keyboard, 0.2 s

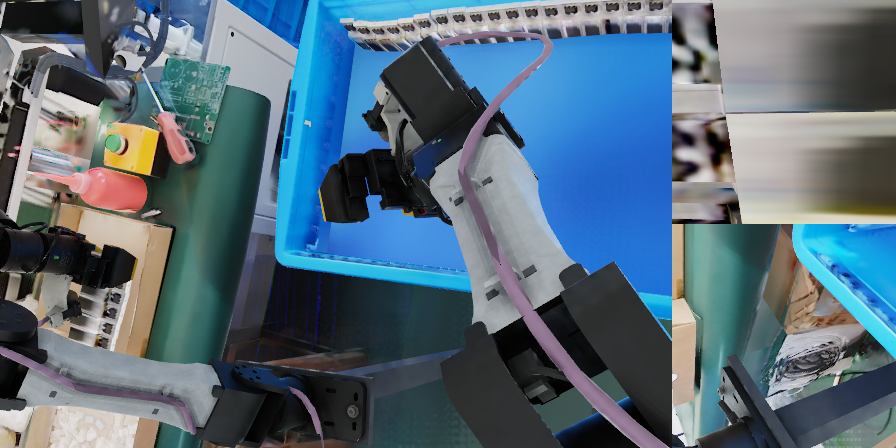R -277 606 110, -82 53 -19, 52 85 12, 94. L -762 676 74, 1 100 -1, -96 1 27, 80. Camera 882, -47 87 14, 88 47 0

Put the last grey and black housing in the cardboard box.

L> w1 x14
